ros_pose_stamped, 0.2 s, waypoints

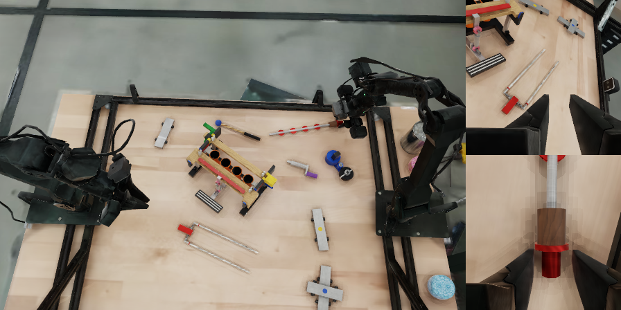R 318 -331 17, 3 24 -97, 97 21 8, 27. L -56 232 245, -19 -79 -58, -88 -13 45, 15. Camera -305 29 1070, 42 0 -91, 3 -100 2
right_pose: {position: {x: 0.3179, y: -0.3312, z: 0.0169}, orientation: {x: -0.620, y: -0.775, z: -0.104, w: 0.064}}
right_gripper: {position: 0.0273}
left_pose: {position: {x: -0.0558, y: 0.2318, z: 0.2449}, orientation: {x: 0.732, y: -0.505, z: 0.167, w: 0.426}}
left_gripper: {position: 0.0153}

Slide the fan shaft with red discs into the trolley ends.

right_pose: {position: {x: 0.3161, y: -0.3325, z: 0.0162}, orientation: {x: -0.621, y: -0.774, z: -0.102, w: 0.065}}
left_pose: {position: {x: -0.0557, y: 0.2318, z: 0.2447}, orientation: {x: 0.732, y: -0.505, z: 0.168, w: 0.426}}
left_gripper: {position: 0.0140}
